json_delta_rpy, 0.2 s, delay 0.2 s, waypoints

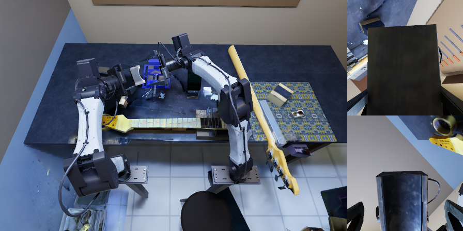R 368 143 270, -23 95 -23, -68 -32 -66, 98. L 322 188 297, 65 -68 -35, 68 31 67, 69. Camera -178 38 873, 49 -1 -87, 0 -100 1

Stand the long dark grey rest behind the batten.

{"right": {"position": {"x": -3.7, "y": 24.1, "z": -5.4}, "rotation": {"roll": 0.1, "pitch": 0.2, "yaw": -0.9}}, "left": {"position": {"x": 0.7, "y": 0.2, "z": -0.9}, "rotation": {"roll": 0.4, "pitch": 0.2, "yaw": 0.1}, "grip": 0.51}}
